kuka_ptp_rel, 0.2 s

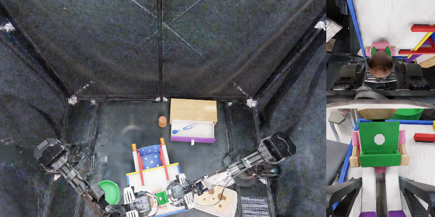R joints 26 -9 33 -23 17 28, -168 -53 176, -21 73 -65, 96 28 0, 57. L joints -40 5 -1 38 68 -67, -201 44 257, 20 -61 -76, 96 29 2, 50. Camera -231 -23 1260, 43 1 -90, 2 -100 0

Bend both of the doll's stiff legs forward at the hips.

R: PTP_REL {A1 0.03, A2 0.00, A3 0.00, A4 0.00, A5 0.09, A6 -0.09}
R: GRIP(16.8)
L: PTP_REL {A1 2.89, A2 2.89, A3 -6.76, A4 -4.65, A5 3.29, A6 6.03}
L: GRIP(46.3)
